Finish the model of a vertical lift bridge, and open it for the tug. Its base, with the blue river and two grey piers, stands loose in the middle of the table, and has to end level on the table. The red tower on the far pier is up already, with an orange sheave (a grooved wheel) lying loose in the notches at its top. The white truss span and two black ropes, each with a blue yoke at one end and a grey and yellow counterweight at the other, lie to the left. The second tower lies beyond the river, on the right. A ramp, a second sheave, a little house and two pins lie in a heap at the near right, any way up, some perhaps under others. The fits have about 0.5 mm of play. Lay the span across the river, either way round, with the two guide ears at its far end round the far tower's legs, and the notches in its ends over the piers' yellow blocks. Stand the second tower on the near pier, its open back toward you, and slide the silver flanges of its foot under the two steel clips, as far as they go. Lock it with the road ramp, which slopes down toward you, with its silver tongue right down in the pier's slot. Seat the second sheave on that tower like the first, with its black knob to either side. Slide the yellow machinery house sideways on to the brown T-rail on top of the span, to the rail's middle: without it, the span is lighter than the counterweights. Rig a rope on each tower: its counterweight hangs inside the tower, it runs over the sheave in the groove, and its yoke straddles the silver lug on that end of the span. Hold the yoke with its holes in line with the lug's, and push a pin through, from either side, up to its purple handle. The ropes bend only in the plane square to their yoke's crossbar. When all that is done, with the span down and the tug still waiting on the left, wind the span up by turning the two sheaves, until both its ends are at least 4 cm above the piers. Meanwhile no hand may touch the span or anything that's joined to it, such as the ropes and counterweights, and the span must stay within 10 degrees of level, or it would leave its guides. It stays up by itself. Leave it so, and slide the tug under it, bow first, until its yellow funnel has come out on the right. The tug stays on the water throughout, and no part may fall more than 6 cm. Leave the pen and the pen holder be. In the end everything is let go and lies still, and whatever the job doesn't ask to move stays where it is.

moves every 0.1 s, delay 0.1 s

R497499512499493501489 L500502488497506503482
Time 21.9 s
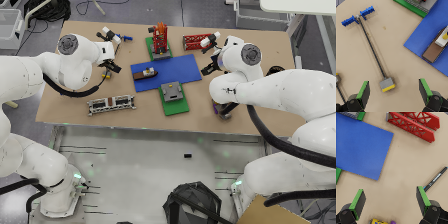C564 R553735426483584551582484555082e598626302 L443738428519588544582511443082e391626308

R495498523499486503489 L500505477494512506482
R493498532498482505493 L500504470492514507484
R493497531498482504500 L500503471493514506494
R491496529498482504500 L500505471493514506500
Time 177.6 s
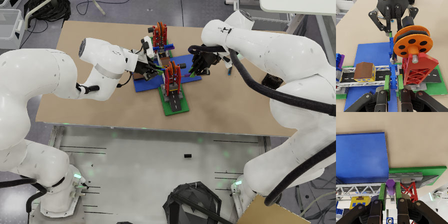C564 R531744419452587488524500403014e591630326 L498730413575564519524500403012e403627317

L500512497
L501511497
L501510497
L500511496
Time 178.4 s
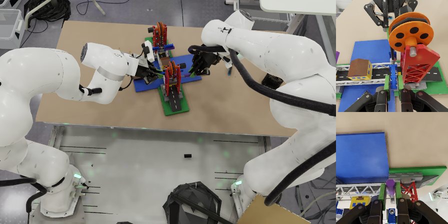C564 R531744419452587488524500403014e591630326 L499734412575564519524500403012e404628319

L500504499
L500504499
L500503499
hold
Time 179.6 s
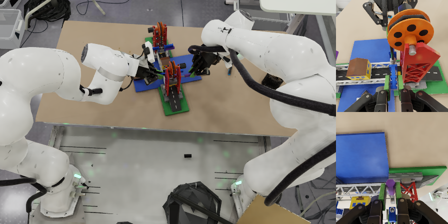C564 R531744419452587488524500403014e591630326 L499735412575564519524500403012e404628319

L499504499
L498508499
L499510499
L500508501
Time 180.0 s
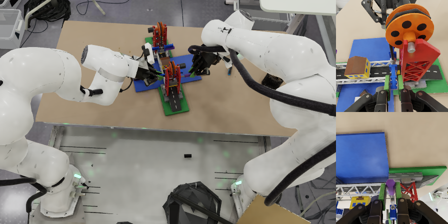C564 R531744419452587488524500403015e591630326 L498737411575564519524500403012e405628320

L500506501
L500507501
L500509501
L500509501
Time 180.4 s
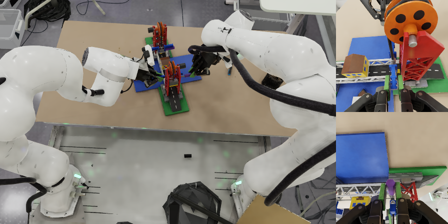C564 R531744419452587488524500403015e591630326 L499740411575564519524500403012e405628322

L500505501
hold
hold
hold
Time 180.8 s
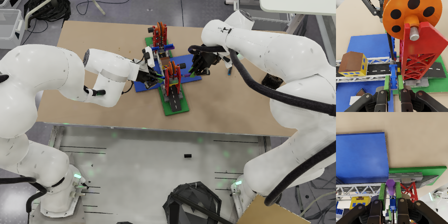C564 R531744419452587488524500403015e591630326 L499741411575564519524500403012e406628324

hold
hold
hold
hold
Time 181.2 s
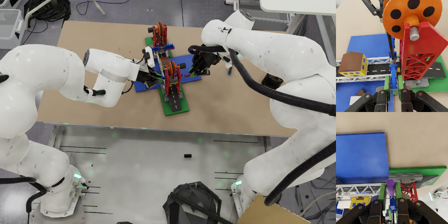C564 R531744419452587488524500403015e591630326 L499741411575564519524500403012e406628324

hold
hold
hold
R498500499
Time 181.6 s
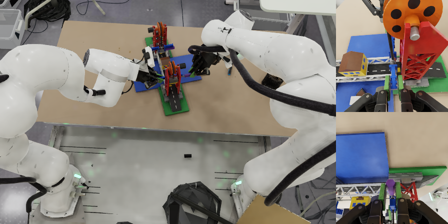C564 R531744419452587488524500403015e591630326 L499741411575564519524500403012e406628324

R495499499
R493499498
R493499498
R494499499
R494499499
